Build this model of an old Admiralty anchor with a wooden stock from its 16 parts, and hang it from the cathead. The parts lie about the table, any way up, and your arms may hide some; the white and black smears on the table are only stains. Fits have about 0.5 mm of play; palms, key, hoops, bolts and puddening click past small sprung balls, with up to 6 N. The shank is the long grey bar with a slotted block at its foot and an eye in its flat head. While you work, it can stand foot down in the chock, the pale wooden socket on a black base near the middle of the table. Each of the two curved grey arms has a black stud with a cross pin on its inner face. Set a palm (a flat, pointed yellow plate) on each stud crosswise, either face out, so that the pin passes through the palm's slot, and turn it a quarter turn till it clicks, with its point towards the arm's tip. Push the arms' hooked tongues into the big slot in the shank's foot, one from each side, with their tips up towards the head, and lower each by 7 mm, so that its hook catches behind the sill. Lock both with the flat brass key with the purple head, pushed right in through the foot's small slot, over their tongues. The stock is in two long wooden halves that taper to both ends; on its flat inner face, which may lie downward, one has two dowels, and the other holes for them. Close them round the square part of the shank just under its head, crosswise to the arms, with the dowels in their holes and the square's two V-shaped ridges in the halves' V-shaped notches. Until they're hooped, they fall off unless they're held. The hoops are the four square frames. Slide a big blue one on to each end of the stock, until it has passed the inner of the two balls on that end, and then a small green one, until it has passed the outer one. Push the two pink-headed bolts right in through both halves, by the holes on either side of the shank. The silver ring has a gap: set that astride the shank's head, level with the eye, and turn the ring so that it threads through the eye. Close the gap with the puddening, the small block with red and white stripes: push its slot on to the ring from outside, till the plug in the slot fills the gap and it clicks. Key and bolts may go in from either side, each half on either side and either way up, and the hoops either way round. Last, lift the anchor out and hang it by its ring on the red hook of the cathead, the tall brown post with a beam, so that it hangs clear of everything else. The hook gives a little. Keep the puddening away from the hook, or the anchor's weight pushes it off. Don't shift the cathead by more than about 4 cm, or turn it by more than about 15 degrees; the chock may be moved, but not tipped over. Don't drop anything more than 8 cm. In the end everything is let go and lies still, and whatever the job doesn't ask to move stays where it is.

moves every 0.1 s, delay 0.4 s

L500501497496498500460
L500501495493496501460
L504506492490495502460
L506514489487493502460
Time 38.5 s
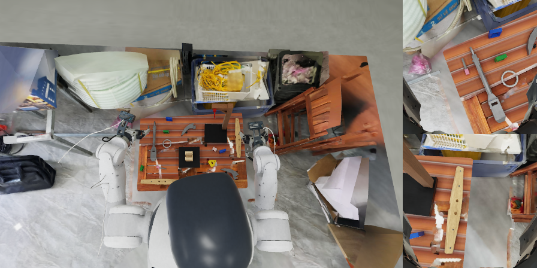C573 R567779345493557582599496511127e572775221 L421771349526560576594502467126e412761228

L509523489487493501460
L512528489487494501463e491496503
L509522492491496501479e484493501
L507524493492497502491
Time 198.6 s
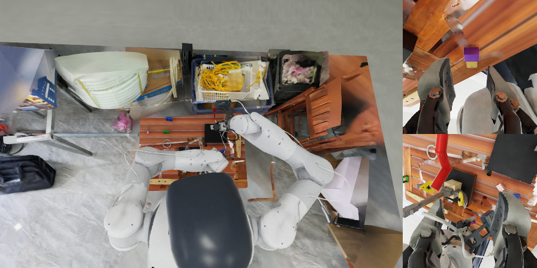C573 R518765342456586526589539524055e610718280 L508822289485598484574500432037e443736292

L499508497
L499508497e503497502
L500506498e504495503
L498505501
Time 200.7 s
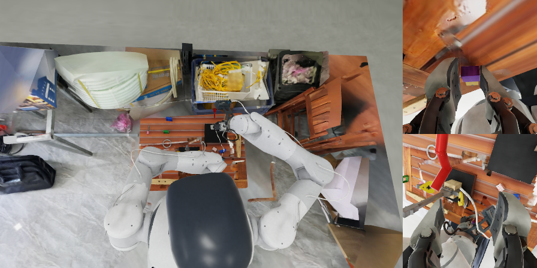C573 R518765342456586526589539524055e610718280 L507831287485597483574500433021e446735292

L500499499
L500500500
L500500500
L500486499
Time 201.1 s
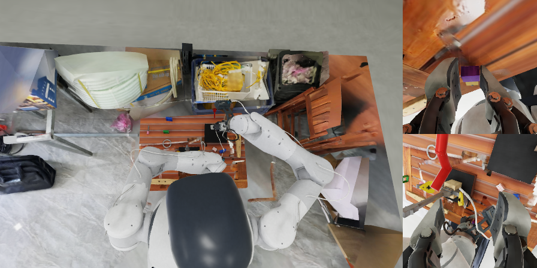C573 R518765342456586526589539524055e610718280 L507831287485598483574500433021e445735292

L500473499
L499456499498499502490
L496447498497497504490
L492445500497497504490
L487446499496497505490e493457518
L482448505498495505490e491452517
L479450515502495506490
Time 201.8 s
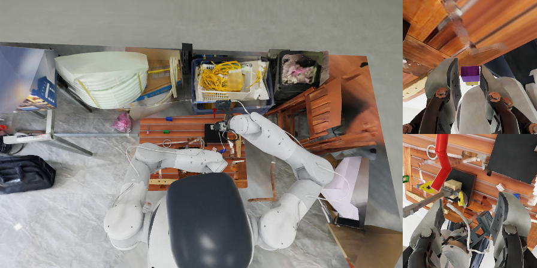C573 R518765342456586526589539524055e610718280 L505819285482596481576501434021e443729296

L477452520505493505490
L478452522508491504490
L477453524508491504490
L475456528510493504490
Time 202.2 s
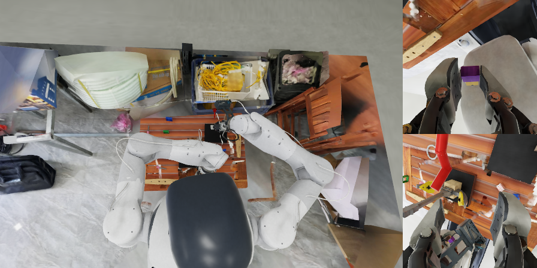C573 R518765342456586526589539524055e610718280 L499798285477594474580503440021e440713302

L471457533511493505490e491431490
L471458532509492505490
L473459532509491505490
L474460530508491504490
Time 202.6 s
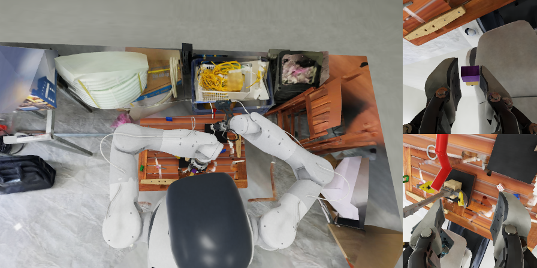C573 R518765342456586526589539524055e610718280 L491780293475594478586512451021e434692304

L474461532509491504490
L474462534509490505490e497461480
L476465536510488505490e504463481
L476468541512487506490
